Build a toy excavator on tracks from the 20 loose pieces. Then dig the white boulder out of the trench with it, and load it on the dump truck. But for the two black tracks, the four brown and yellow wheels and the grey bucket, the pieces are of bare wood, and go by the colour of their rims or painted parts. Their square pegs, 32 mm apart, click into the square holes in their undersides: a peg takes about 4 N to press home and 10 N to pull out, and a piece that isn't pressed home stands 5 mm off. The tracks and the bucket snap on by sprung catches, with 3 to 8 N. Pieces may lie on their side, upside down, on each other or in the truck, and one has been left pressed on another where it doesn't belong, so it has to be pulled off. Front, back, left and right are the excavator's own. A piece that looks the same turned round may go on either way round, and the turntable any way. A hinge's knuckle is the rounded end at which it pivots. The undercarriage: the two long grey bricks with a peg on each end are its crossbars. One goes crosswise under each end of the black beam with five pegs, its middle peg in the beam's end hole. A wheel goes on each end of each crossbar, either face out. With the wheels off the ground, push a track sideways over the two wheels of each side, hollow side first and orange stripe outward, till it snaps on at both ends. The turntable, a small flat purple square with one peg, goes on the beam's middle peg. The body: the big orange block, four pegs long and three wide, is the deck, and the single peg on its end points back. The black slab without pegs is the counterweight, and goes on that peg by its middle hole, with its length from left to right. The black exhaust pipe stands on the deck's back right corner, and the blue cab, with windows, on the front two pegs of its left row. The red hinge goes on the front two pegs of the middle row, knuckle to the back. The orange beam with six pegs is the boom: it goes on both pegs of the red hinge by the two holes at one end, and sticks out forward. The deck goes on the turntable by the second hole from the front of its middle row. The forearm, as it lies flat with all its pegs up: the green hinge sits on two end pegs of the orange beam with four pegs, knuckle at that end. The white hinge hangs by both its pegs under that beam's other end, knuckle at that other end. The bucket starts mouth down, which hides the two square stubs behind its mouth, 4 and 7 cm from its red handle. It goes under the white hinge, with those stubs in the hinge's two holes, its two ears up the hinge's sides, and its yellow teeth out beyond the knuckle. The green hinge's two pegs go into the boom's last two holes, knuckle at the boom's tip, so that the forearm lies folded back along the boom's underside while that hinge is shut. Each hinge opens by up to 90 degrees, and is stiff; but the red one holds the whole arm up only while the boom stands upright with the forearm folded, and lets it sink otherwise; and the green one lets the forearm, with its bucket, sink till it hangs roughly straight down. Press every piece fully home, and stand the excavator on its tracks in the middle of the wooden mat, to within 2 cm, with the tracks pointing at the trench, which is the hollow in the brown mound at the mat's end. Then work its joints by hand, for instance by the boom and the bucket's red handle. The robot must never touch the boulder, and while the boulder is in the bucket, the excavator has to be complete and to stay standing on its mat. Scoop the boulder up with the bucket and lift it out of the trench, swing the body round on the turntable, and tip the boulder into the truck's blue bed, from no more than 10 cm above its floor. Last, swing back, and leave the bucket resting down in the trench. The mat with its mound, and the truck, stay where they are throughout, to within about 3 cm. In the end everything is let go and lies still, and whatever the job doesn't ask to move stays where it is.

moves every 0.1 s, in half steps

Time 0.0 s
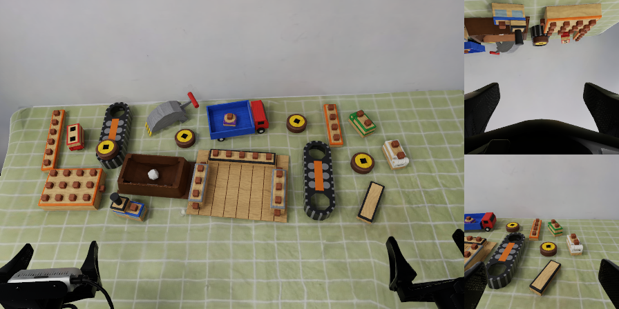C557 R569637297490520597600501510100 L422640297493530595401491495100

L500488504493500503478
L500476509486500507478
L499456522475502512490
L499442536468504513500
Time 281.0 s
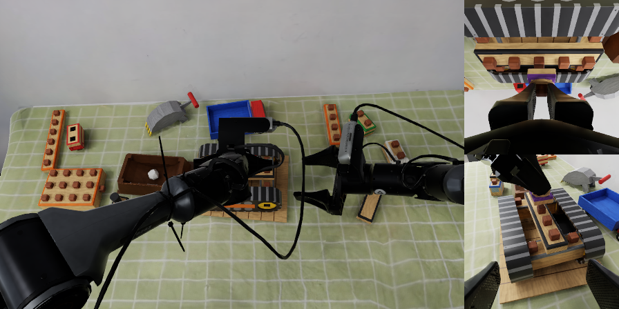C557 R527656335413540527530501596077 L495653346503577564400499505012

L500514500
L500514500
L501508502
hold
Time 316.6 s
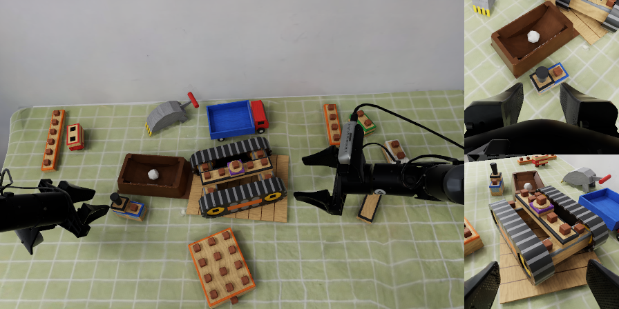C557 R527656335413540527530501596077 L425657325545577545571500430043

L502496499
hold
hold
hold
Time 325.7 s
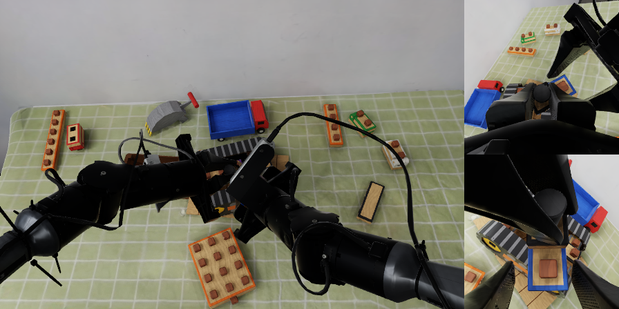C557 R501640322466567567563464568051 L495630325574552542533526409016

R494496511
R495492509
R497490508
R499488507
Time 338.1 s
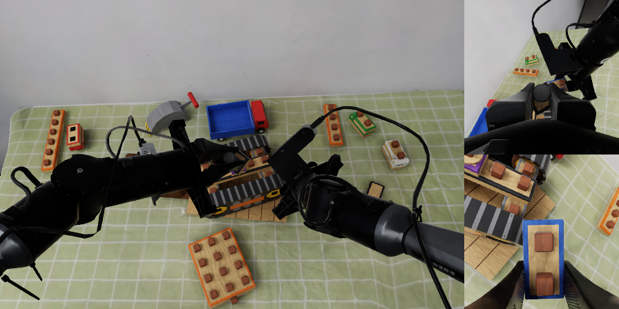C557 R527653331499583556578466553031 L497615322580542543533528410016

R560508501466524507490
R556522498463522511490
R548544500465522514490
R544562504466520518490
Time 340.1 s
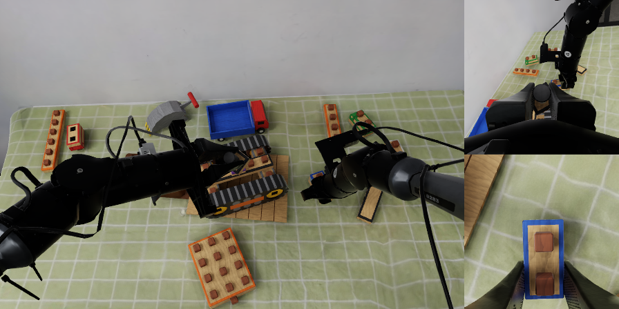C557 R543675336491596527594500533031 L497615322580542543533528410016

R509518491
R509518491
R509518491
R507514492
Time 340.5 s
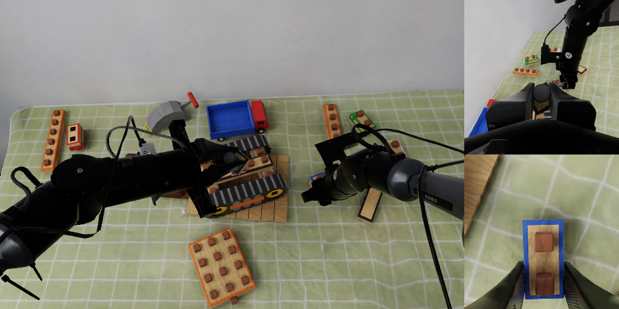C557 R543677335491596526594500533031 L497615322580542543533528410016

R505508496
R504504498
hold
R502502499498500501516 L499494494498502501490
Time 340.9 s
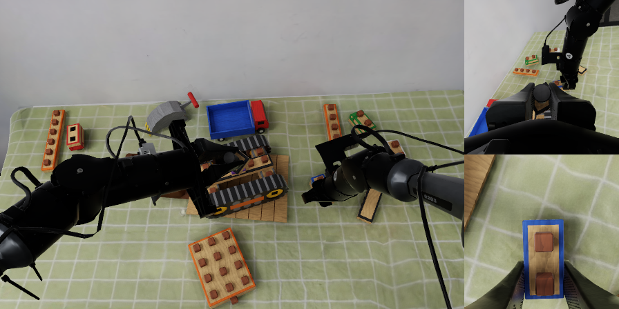C557 R544677334491596525595500532033 L497615322580542543533528410016

R502502499498500501516 L499488487
R502486495500500500510 L506514475493508508490
R499468489 L514538465490514511490
R499468489 L513534467492514511490
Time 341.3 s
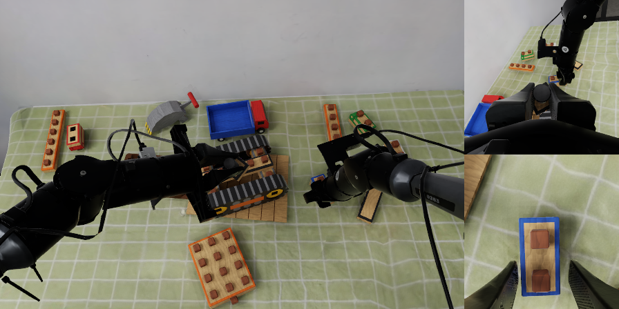C557 R544676334492596526595500532045 L497618320579547540531526409016

R504458494506498499500 L516550459490518511490
R508452498510494498500 L517566452487520515490
R512448503514494496500 L518574448485522516490
R515454508520490495500 L515576442484524518490
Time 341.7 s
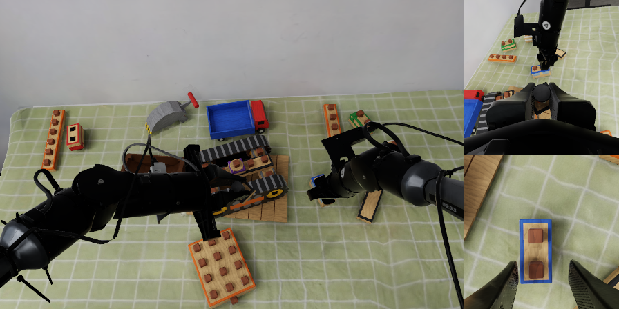C557 R546670335492595531594497534045 L499627314578555530522521405016

R518460514523488493500 L511574439484524518490
R514464520528488494500 L511572439486524518490
R507462525531486495500 L508572437483524517490
R503460525532486498500 L504570434483524517490
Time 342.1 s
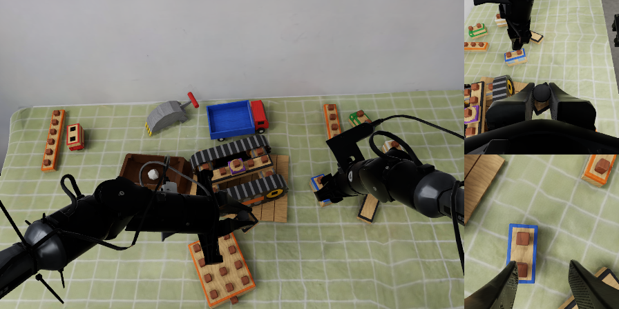C557 R548666337493590543591488540045 L501639305575564516510514401016

R499462522530484499500 L502568433483524517490
R495460518529484500500 L496566431484526518490
R492460515529482500500 L493566428484526518490
R489460514527482501500 L491564429486526518490
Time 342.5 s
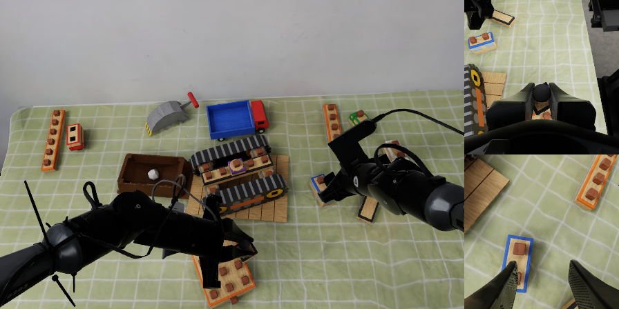C557 R548662339489583554586481547045 L500650295570571502497506400016

R481462507529476502500 L493564442489520514490
R473462499530470504500 L493564452490518511490
R465466486529464506500 L496552469494512505490
R459470477528460507500 L500540485496506502490
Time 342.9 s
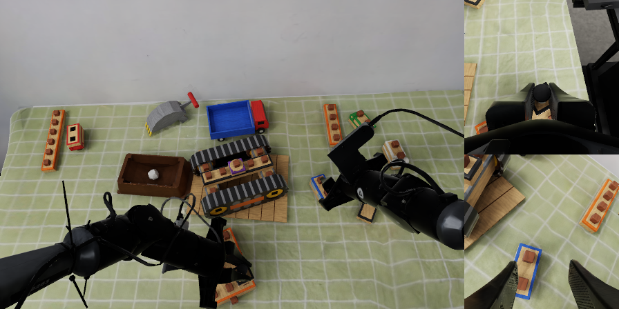C557 R544659338478575562578475558045 L499660289565575493489500401016

R452480463522458510500 L503522492
R446488450517456512500 L503510496
R446496437510458513500 L502504495
R448500431506460513500 L502502495
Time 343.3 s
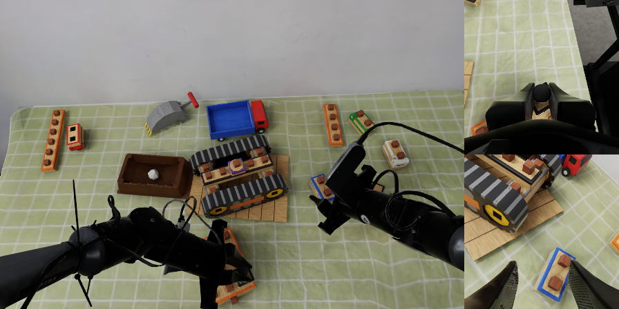C557 R537660330460569560565474572045 L499661289566575493489500401016

R460496448504470509500 L502502495
R464498446502472510500 L502502495
R465502439501472511500 L500502496
R469504437498474510500
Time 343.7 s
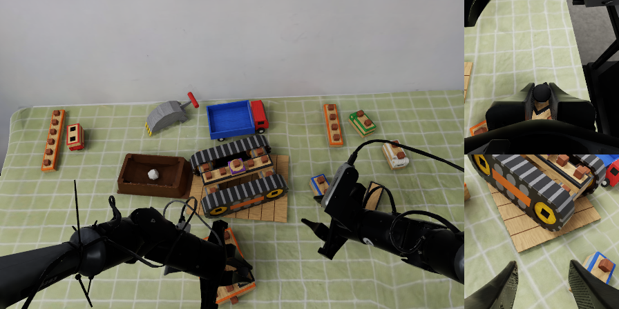C557 R531663318445567550551479584045 L499661288566575492488500401016

R469504433496474511500
R470502430494474511500
R472502431494474511500
R473500429493474512500
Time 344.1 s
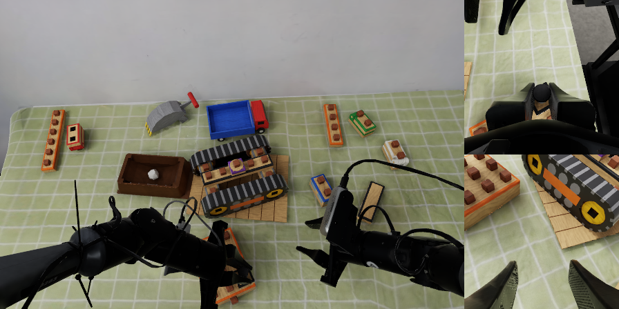C557 R526665305435566537538487591045 L499662288565575492488500401016

R474500426491474513500
R478498429490476511500
R484496452495484509500
R488494459496488506500
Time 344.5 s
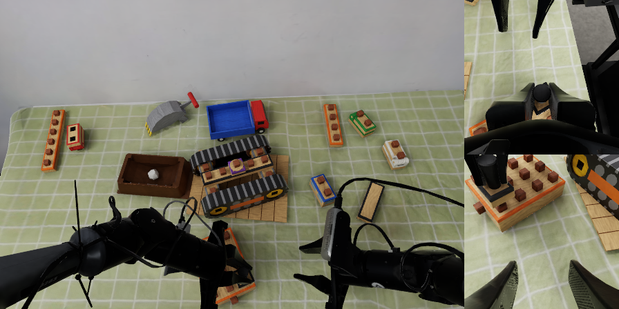C557 R523666294428565524528495596045 L499662288565575492488500401016

R490492465496490506500
R491492467496490506500
R490494469496490506500
R493494477498492505500
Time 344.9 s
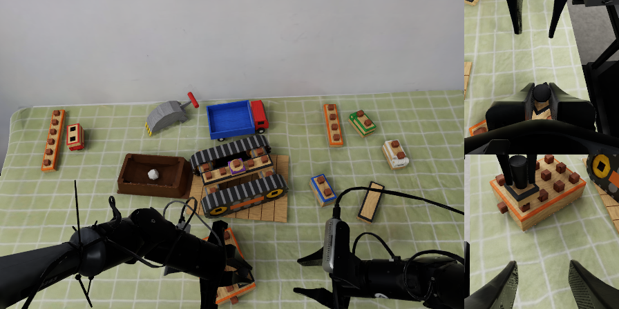C557 R522666288425563517522499598045 L499662288565575492488500401016

R494492483500494504500
R495494485500496504500
R495494485500496504500
R495494485500496504500
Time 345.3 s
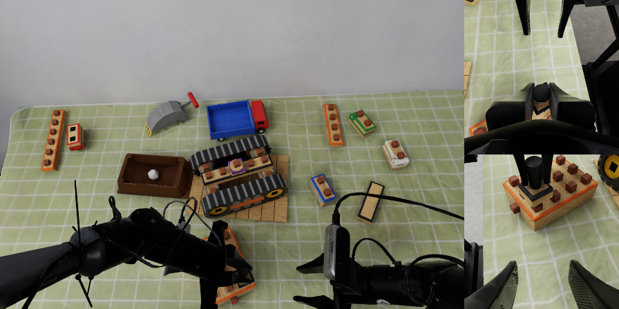C557 R521666285423562514519502598045 L499662288565575492488500401016

R495494489
R497494495
R497494499
R498494501
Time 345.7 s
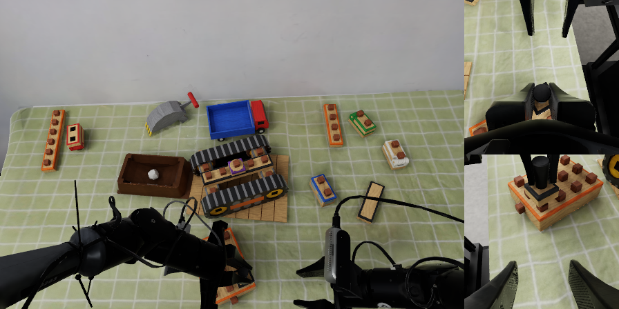C557 R521666284422562513519503598045 L499662288565575492488500401016

R496494502
R496494502
R498494501
R499496503
hold
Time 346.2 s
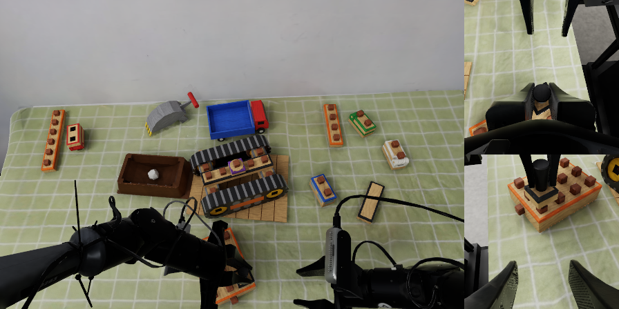C557 R521665284422561514519502598045 L499662288565575492488500401016

hold
hold
L502504499
L502508499
L503512501
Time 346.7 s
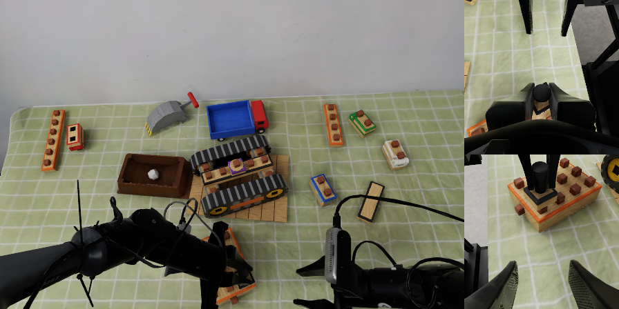C557 R521665284422561514519502598045 L499662288566575492488499401016

L503514501
L501510502
L500506504
L498502505
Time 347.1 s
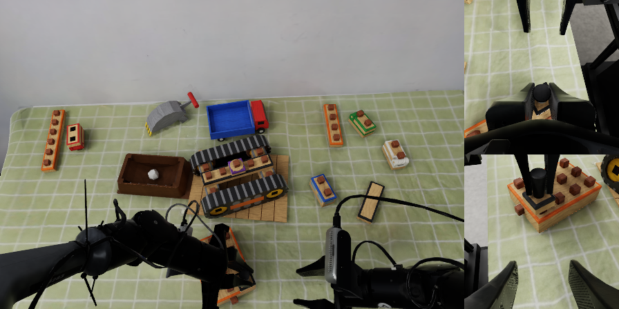C557 R521665284422561514519502598045 L499664287566575491487499401016

L498502505
L499502507
L499502507
L500502504
hold
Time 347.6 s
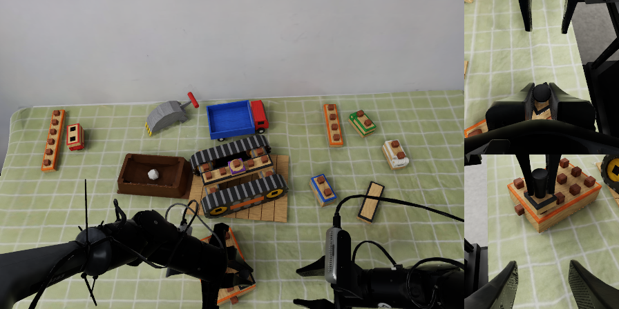C557 R521665284422561514519502598045 L499664288566575492488500401016

hold
hold
hold
L500500500502502499490
L502500499503504496490
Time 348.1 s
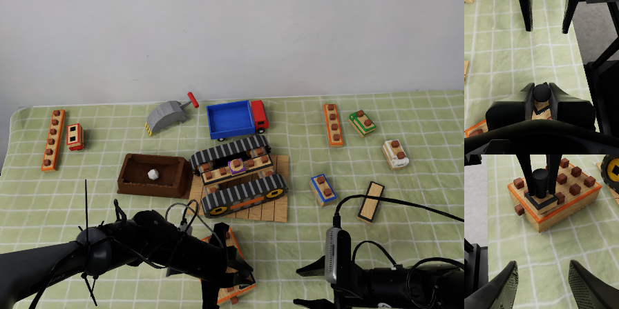C557 R521665284422561514519502598045 L499664288566575492488500401016

hold
L500502500
L500504500
L498506501
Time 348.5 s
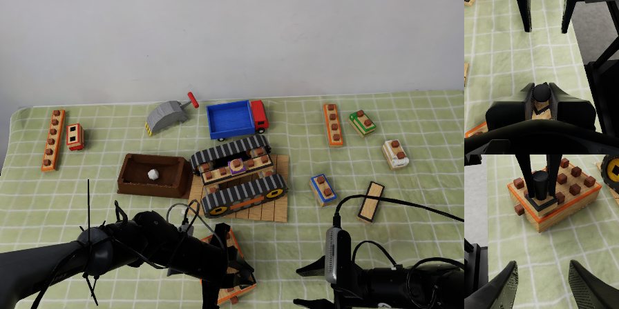C557 R521665284422561514519502598045 L500664288566574492486502401016

L498506501
L497508499
L497508499
L496508497
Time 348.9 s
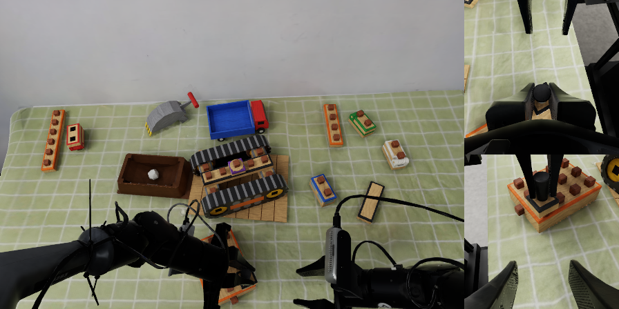C557 R521665284422561514519502598045 L500664288567574492486502401016

L495508498
L495508498
L495508498
L495508498
L495508498
L496508497
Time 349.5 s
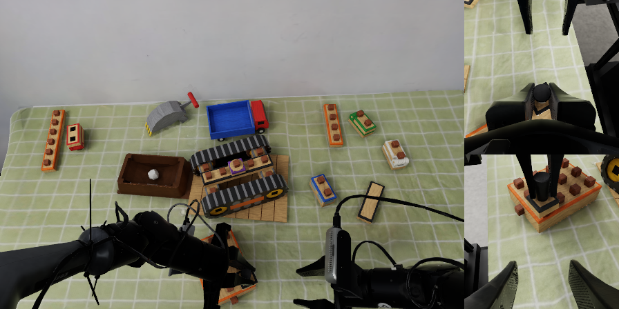C557 R521665284422561514519502598045 L500664288567573492486502401016

L496506497
L496500497
L496496497
L495488498
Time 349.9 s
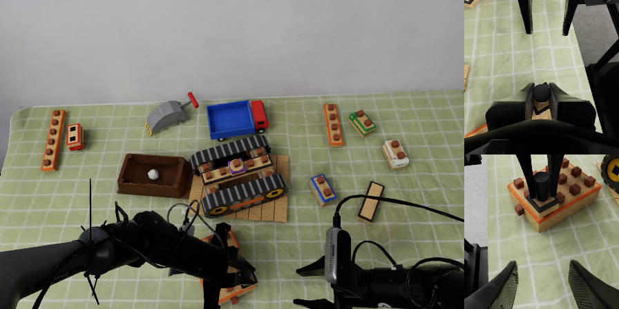C557 R521665284422561514519502598045 L500664288567574492487501401016

L495480498
L496480497
L500478500
L504480503
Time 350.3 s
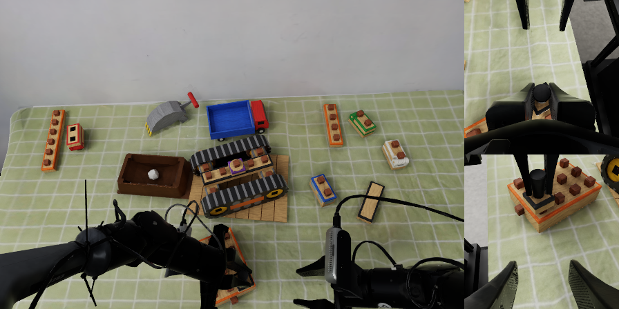C557 R521665284422561514519502598045 L499664287565575491486500401016

L505480502
L506484504
L506488504
L506492504
L506496504
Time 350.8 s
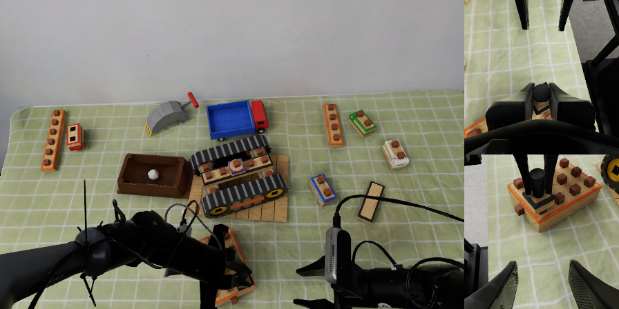C557 R521665284422561514519502598045 L499664287565575491486501401016

L506494504
L505496502
L504496503
L504496503
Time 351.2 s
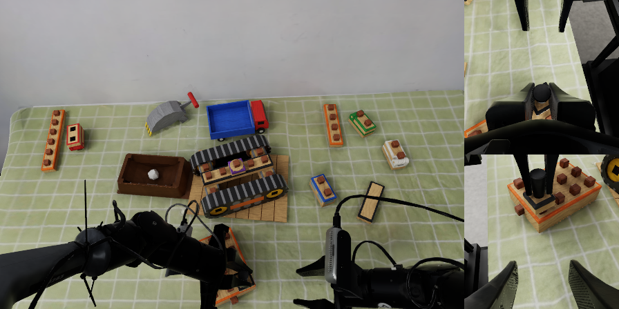C557 R521665284422561514519502598045 L499664287566575491485501401016

L504496503
L504496503
L504496503
L503496501
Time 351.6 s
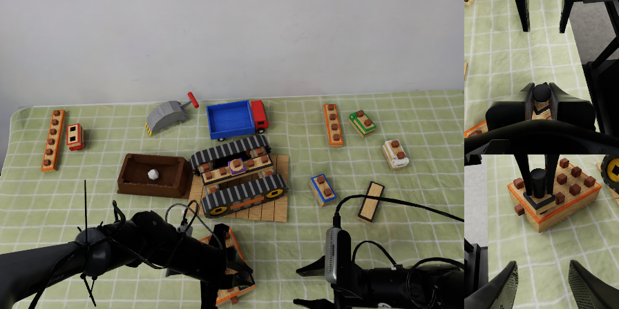C557 R521665284422561514519502598045 L499664288566575491486501401016

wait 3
L502496504
L502494504501498497490
L502496504
L502498504
hold
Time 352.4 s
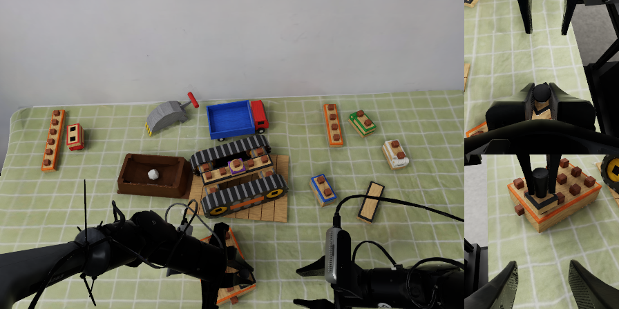C557 R521665284422561514519502598045 L499663288567574492487501401016

hold
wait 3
L499500498499500503490
L499504498
L499508498
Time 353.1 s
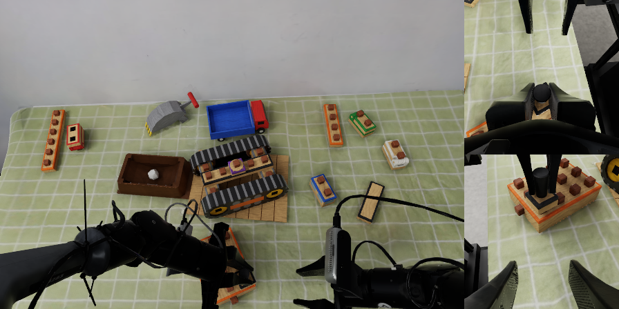C557 R521665284422561514519502598045 L499663288567574492487501401016

L500510500
L498512501
L498512501
L498510501
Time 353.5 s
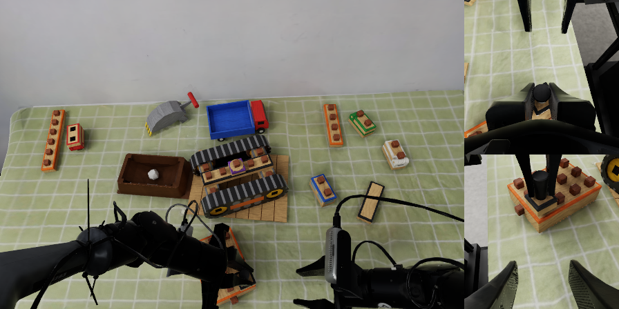C557 R521665284422561514519502598045 L499664288567574492487501401016

L499508503
L499508503
L498506501
L498504501
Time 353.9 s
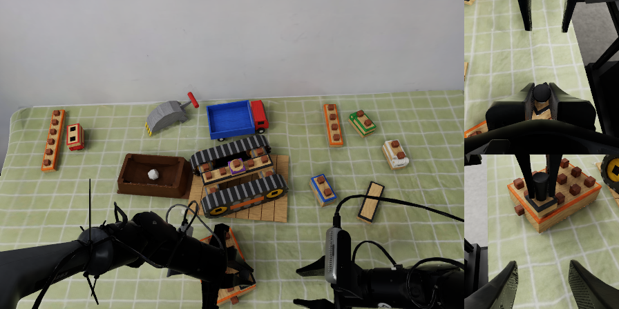C557 R521665284422561514519502598045 L499665288567574492487501401016

L498504501
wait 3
L500508500502500504490
L500512500
L492522497501500506490
L487528495500500509490
